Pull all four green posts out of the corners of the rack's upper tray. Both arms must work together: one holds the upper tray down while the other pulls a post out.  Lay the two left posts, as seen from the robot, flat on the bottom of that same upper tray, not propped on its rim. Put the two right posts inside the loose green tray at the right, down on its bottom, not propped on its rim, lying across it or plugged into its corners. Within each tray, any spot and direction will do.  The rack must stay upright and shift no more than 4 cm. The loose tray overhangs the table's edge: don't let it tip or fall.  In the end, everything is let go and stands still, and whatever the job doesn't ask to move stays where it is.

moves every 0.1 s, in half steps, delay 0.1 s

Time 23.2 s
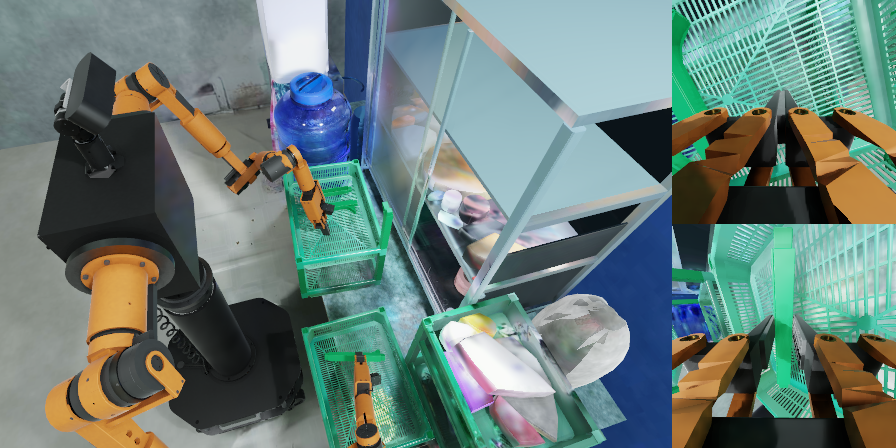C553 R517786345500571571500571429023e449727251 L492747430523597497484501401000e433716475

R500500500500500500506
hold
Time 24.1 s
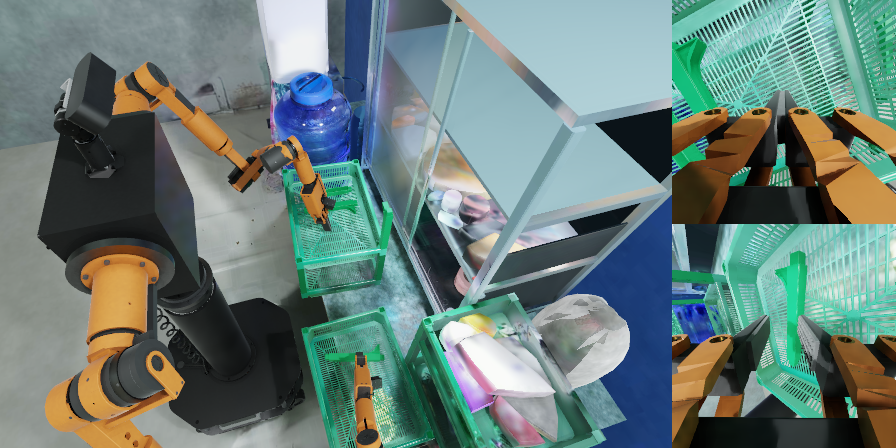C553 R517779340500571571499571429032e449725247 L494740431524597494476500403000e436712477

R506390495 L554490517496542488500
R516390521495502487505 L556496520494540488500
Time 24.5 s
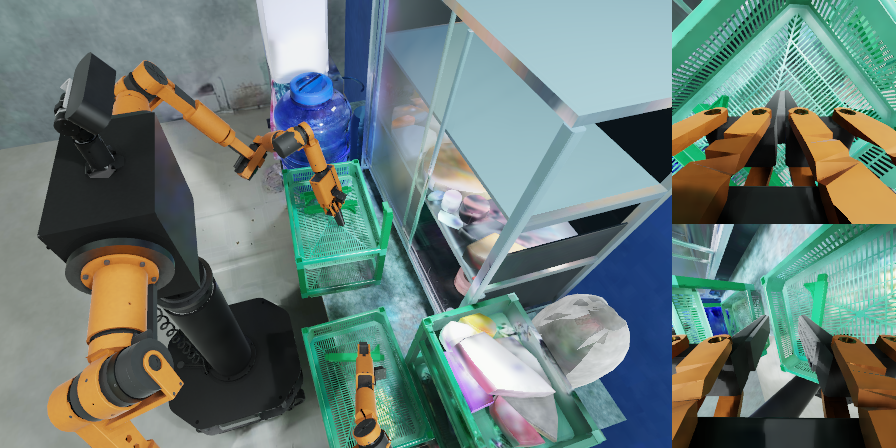C553 R519756342506572569502569427033e455721244 L505738434528594482447500415000e437708488

R535406567490506472506e559502562 L527524508496518493500
R529412573489508470508 L513516504498508496500
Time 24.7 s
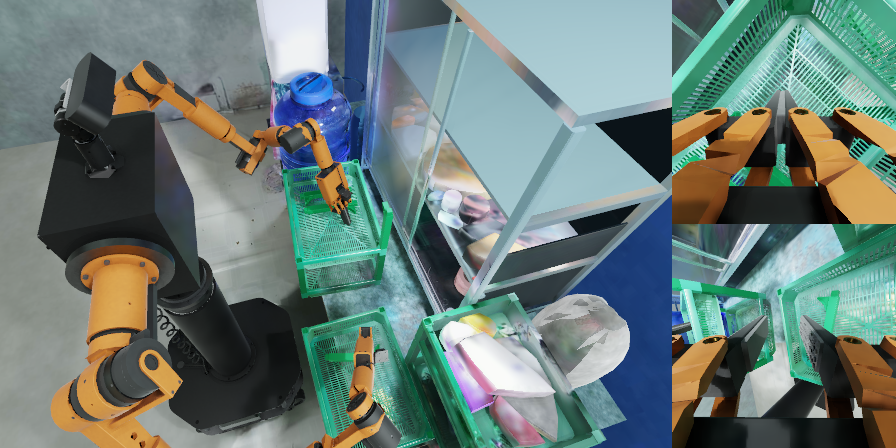C553 R522746348514574565507565425037e461721249 L509740435530593477438500421000e436708493

R528414576487508466505 L501504502
R519422580485508463506
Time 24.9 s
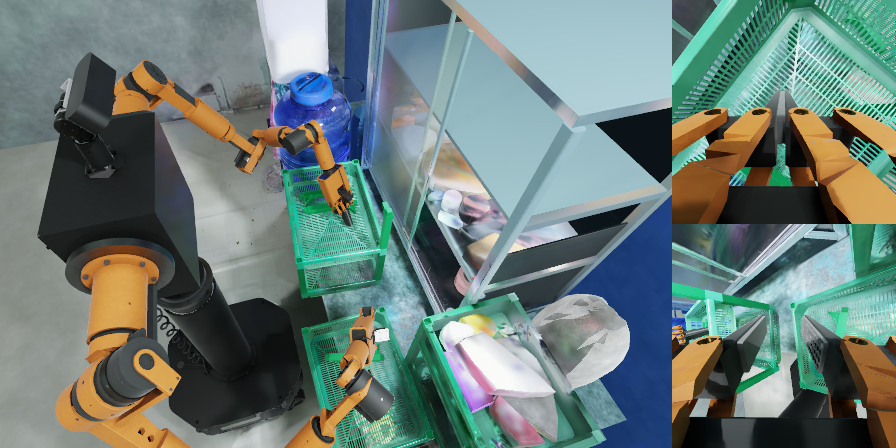C553 R525737356525575561511560421040e468720256 L510742436530593477437501423000e435708494

R516424586482510457505
R506438589480510454505
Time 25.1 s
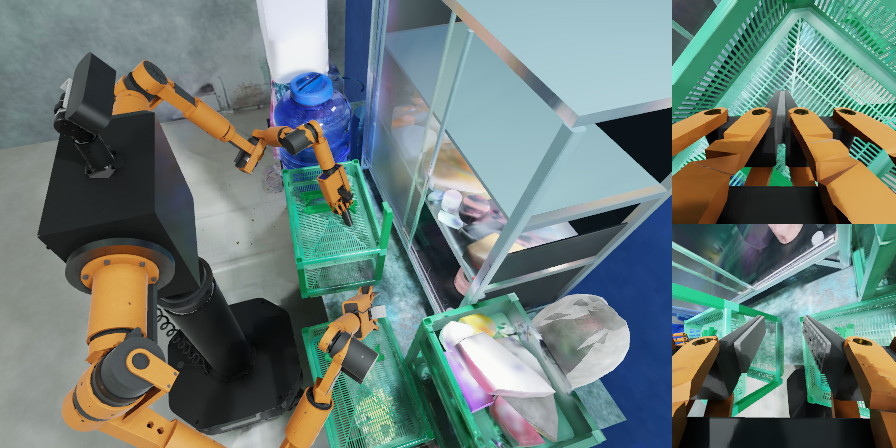C553 R527729365538574555516553417042e475719267 L509742436530593477437501423000e435708494

R497448590481510451500
R495452586481512451500e515498632
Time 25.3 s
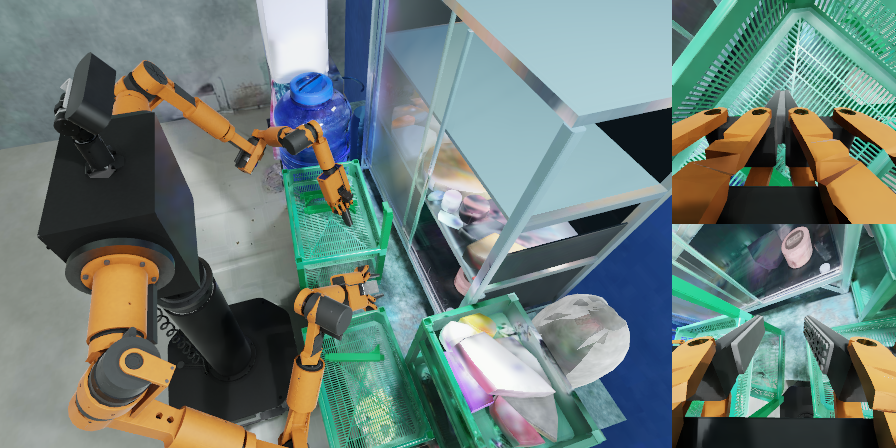C553 R528723374553570547521543412044e481718280 L509742436530593477437501423000e435708494

R487462583479512452500e498498634
R485466580481512451500
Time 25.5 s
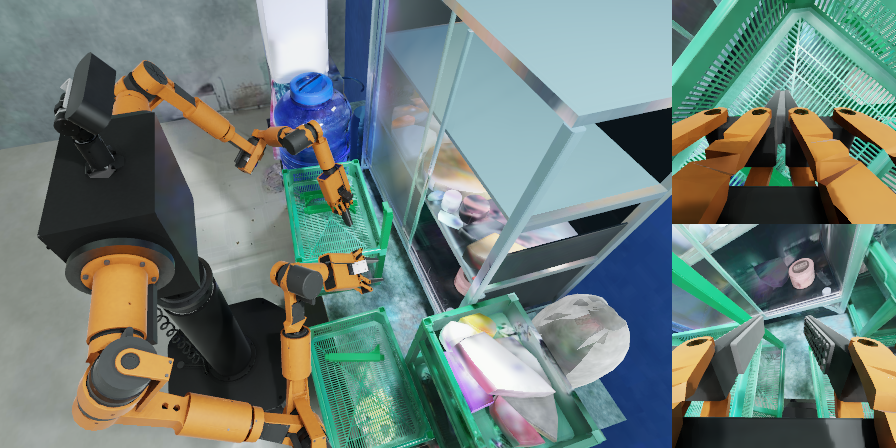C553 R527719383568563539523531408045e482717293 L509741436530593477437501423000e435708494

R480472583481510451500
R480478574480512454500
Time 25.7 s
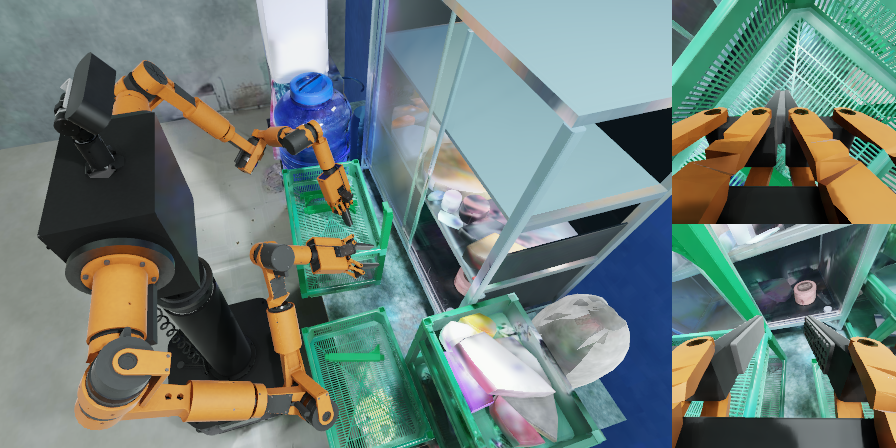C553 R525715392580551532525520405045e482716306 L509741436530593477437501423000e435708494

R478480570481512456500e443512593
R482484557487508466500e435524566
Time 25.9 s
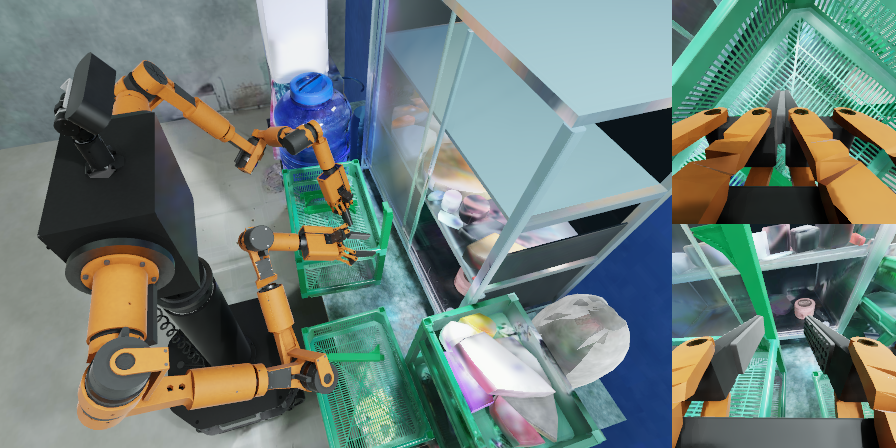C553 R524713399589539524522509403045e478716316 L509741436530593477437501423000e435708494

R485488540491506475500
R492496520494502489500
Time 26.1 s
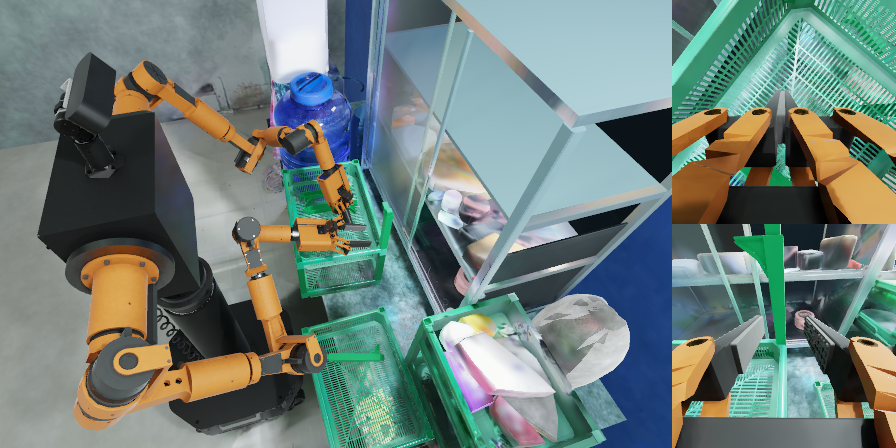C553 R522712404594529520520502402045e472718323 L509741436530593477437501423000e435708494

R497498506e486508503
Re488510499
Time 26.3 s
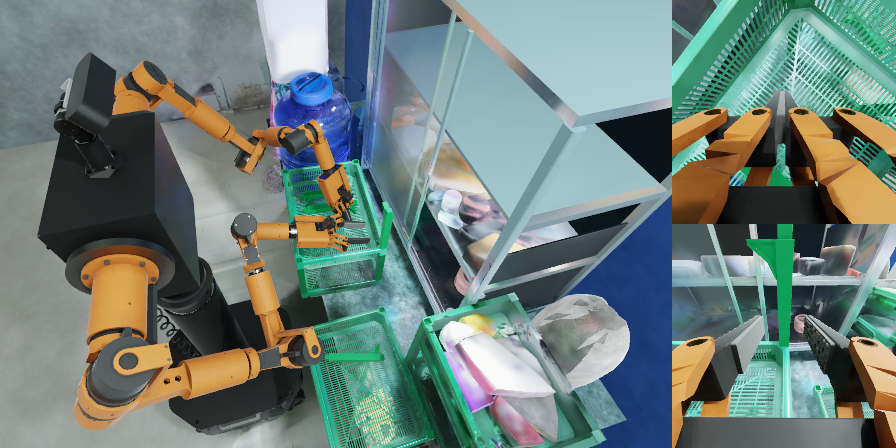C553 R521712406595527518519499402045e471718325 L509741436530593477437501423000e435708494

hold
hold
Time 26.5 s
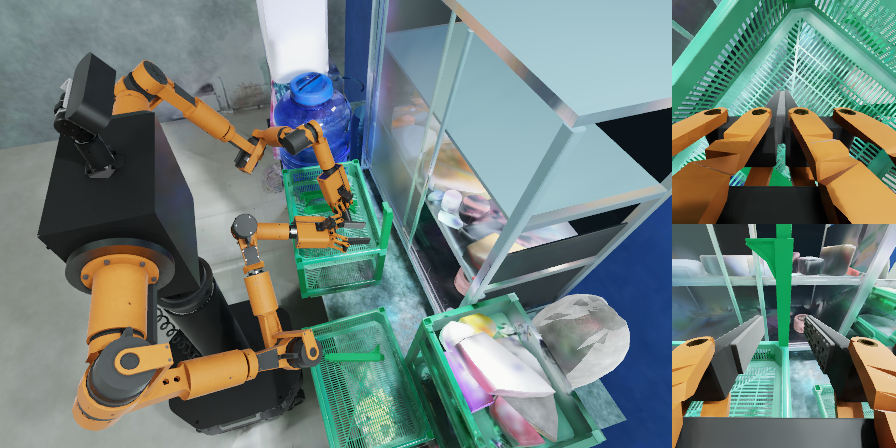C553 R521712406595527518519499402045e470719325 L509741436530593477437501423000e435708494

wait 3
R525500505502500495495 L503514501
R549498508503500489495 L503528501
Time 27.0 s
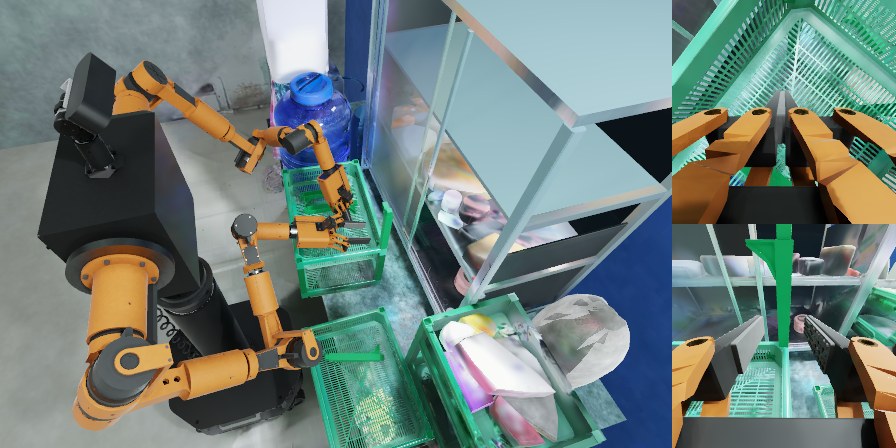C553 R522712407595526519519500402044e470718325 L510742436530593476437501423000e435708494

R556498507501502488488e485516485 L500526500
R552496509502502490492e474522489 L500518500
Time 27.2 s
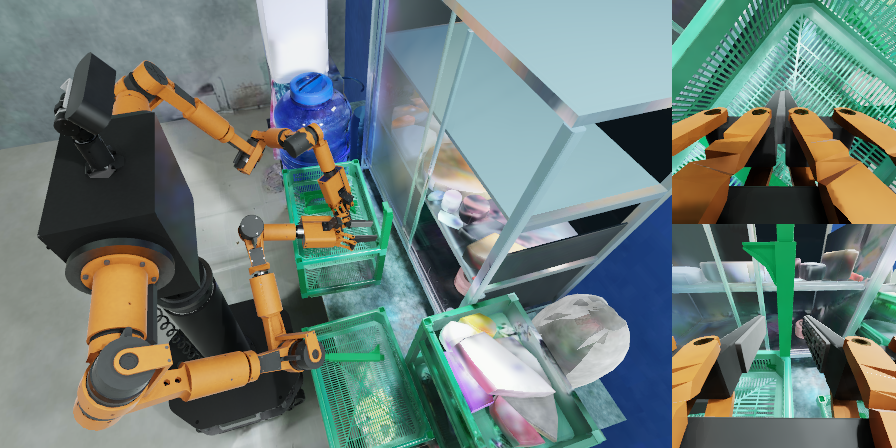C553 R528711408596522519519500402039e471719323 L510744436530592476437500422000e434709494

R528498506502500495464 L498514501
R506500499499500498468 L495512503
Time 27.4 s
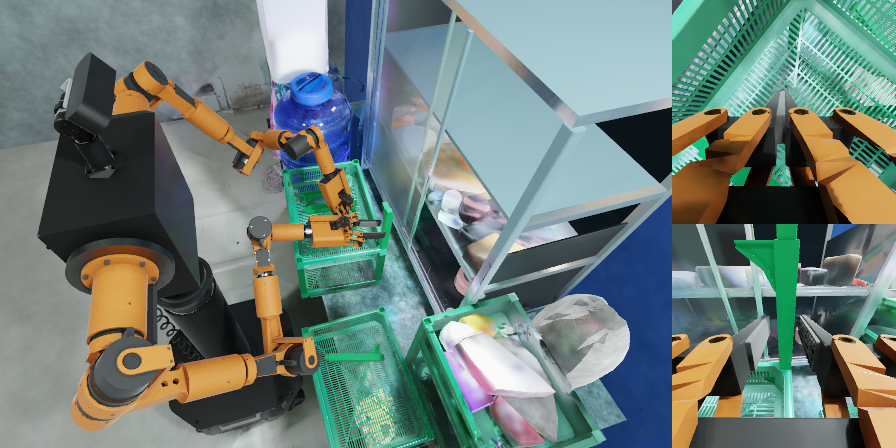C553 R532711409596519519519500402026e469721322 L510746436530592476437500422000e433710494

R500500500500500500480e468518499 L495514503
R500500500500500500483e462522500 L495514503
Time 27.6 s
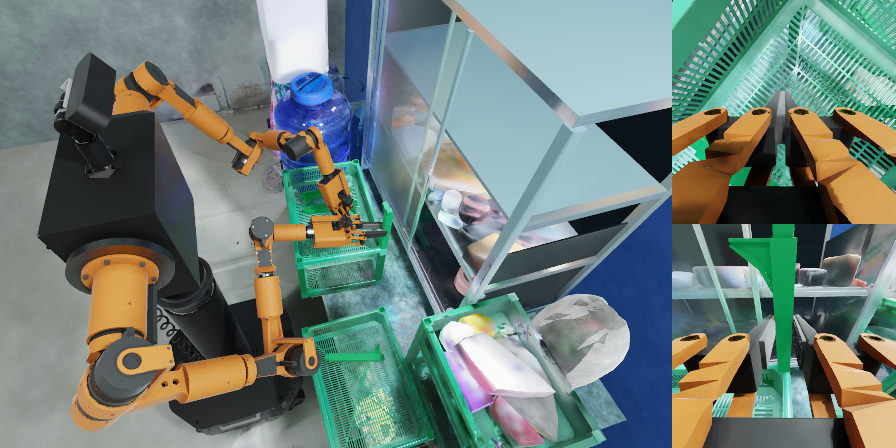C553 R533711408597519518519500402018e468721322 L510747436531592476437501422000e432711494

R499500498500500500483 L495512503
R500496500500500500483 L495512503
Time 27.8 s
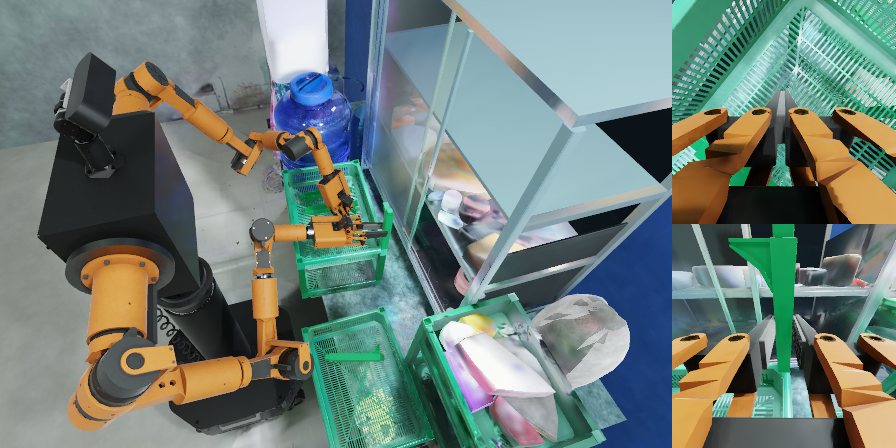C553 R533711408597519518519500402018e465723322 L510747436532592475437501422000e431711495

R501490502 L495508503
R501484502e472510508 L496506502
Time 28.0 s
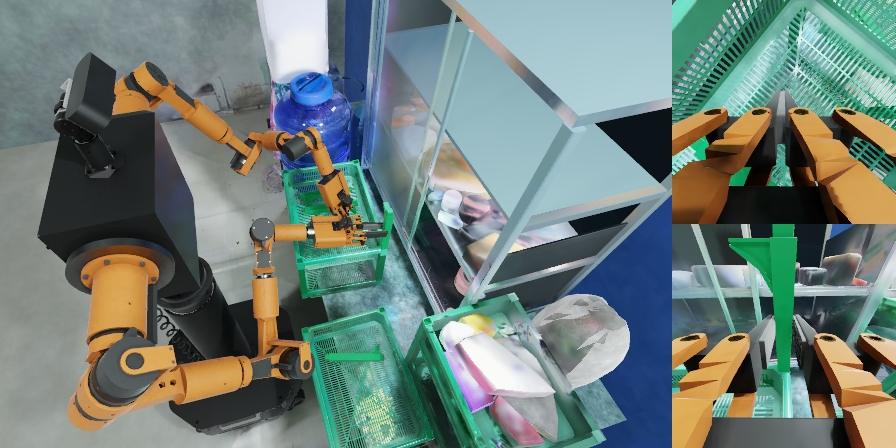C553 R533711408597519518518500402018e465723322 L510747436532591475437501422000e431711495

R501476502e471512509 L498506501
R500500500 L500500500500500500500
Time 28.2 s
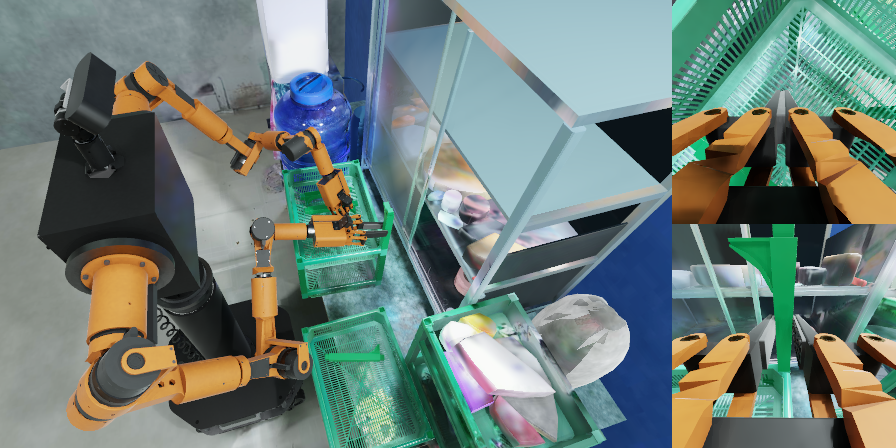C553 R533711408596520518518500402018e463724323 L510746435532591475437501422000e431711495

R500500500 L500500500500500500500
R499486503 L492514506
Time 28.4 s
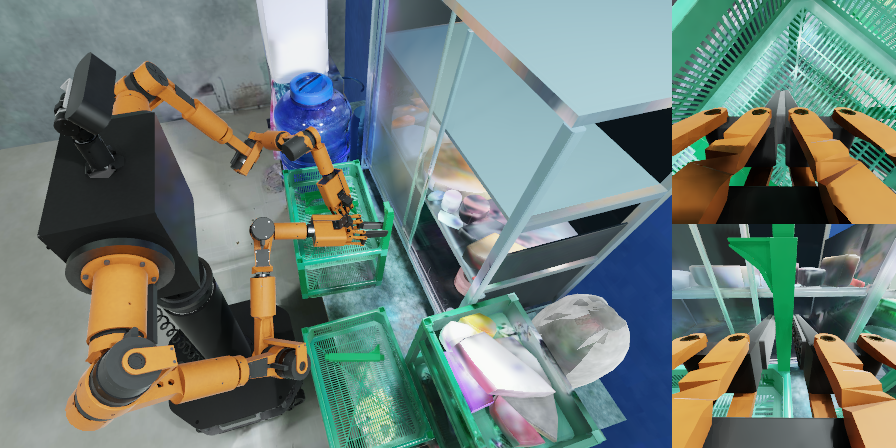C553 R533711408596520517518499402018e462724323 L510746435532591475437501422000e431711495

R500494500 L496504502
R500494500
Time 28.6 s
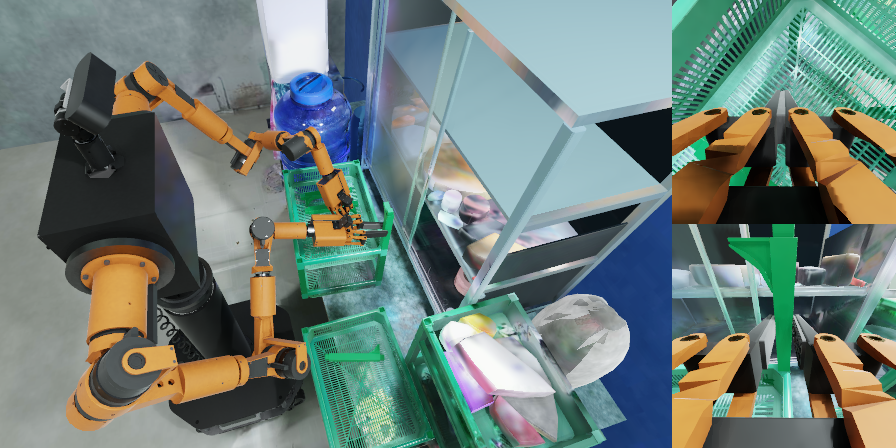C553 R533711408596520517518499402018e462724323 L510746435532591475437501422000e431711495

R503494501 L496500502
R503496501 L496500502
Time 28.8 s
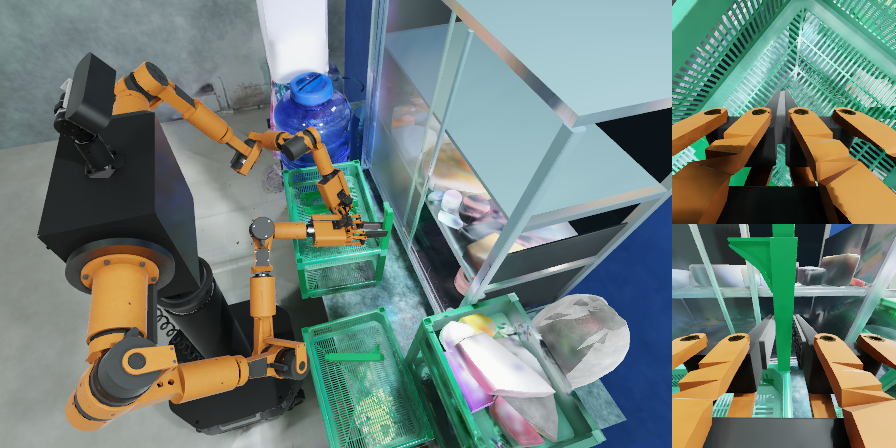C553 R533711408596520517518499402018e461724323 L510746435532591475437501422000e431711495

L497502504
L496502502
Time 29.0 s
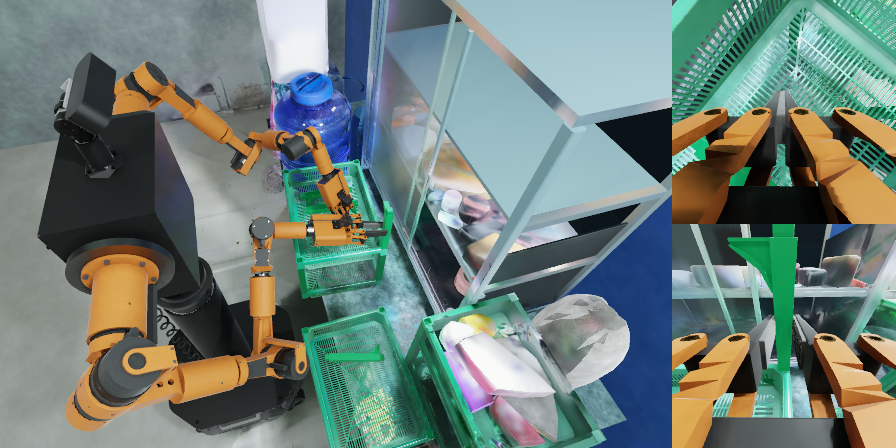C553 R533710408596520517518499402018e461724323 L510746435532591475437501422000e431711495

Re509496500 L498504501
Re509496500 L498504501
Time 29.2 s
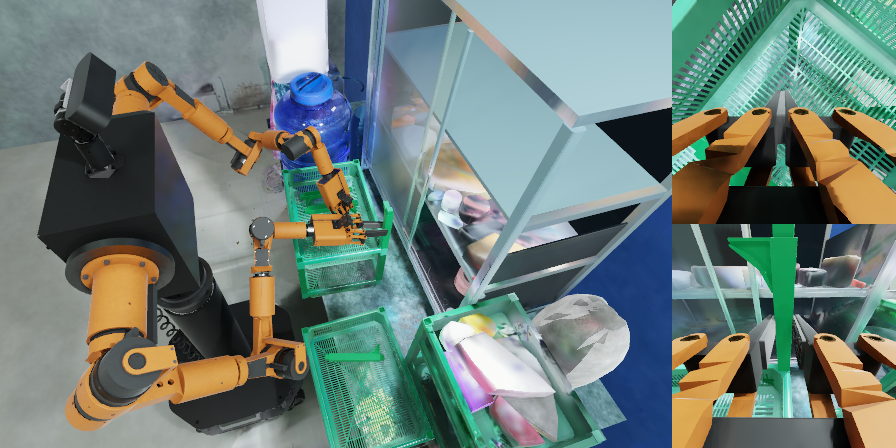C553 R533710408596520518518499402018e461724323 L510746435532591475437501422000e431711495

L496502502
L496504502
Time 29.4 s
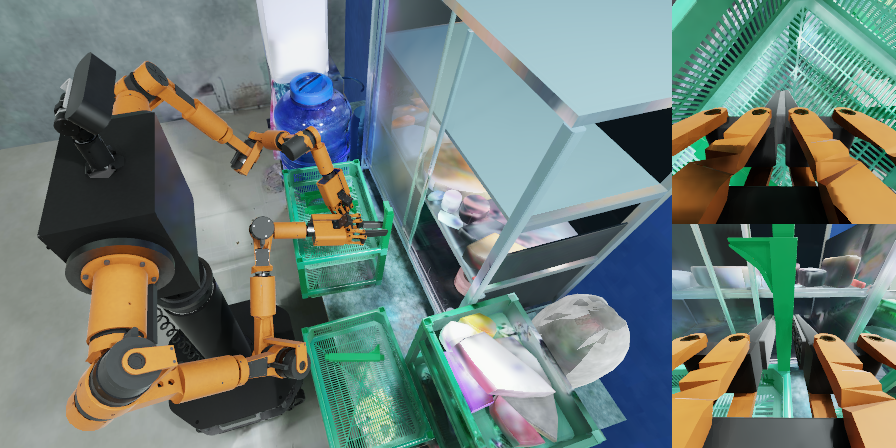C553 R533710408596520517518499402018e462724323 L510746435532591475437501422000e431711495

L496504502
L496508502
R500500500 L495512503502502504500
R500498500 L493510504
R500496500 L495510503
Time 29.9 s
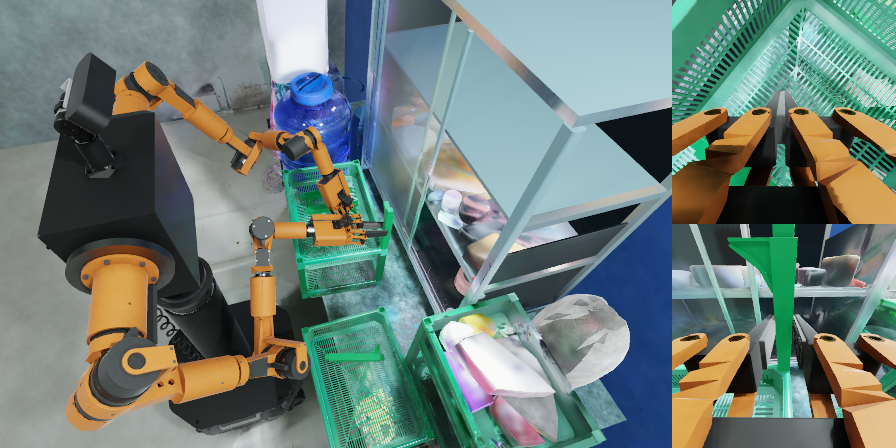C553 R533710408596520517518499402018e462724323 L510746435532591475437501422000e431711495

R498492501e487504505 L495510503
R500492500e485504506 L495506503
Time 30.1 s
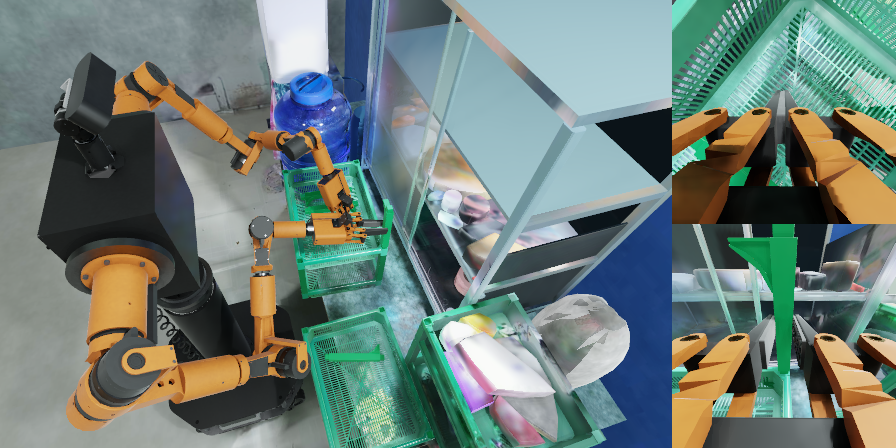C553 R533708409597519518518498402018e462724324 L510747435532591475437501422000e431711495

R500486500 L496506502
R499484498 L495506503
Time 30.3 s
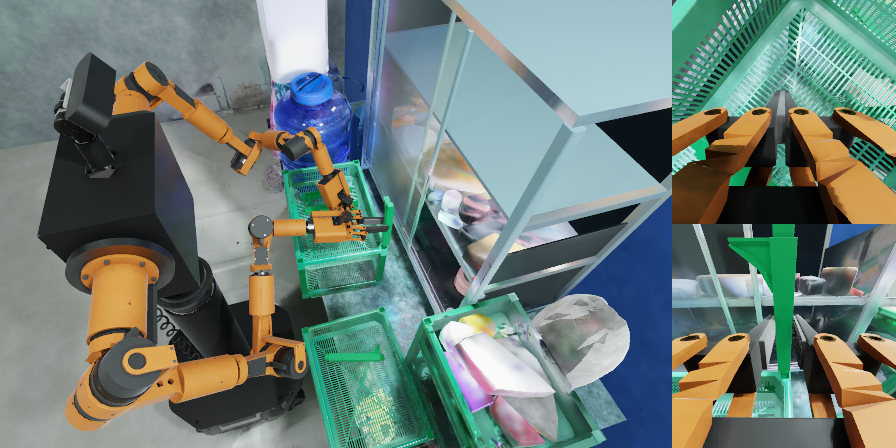C553 R533706409597518518519499402018e461724325 L510747435532591475437501422000e431711495

R499482498 L500492500
R499480498 L507480496
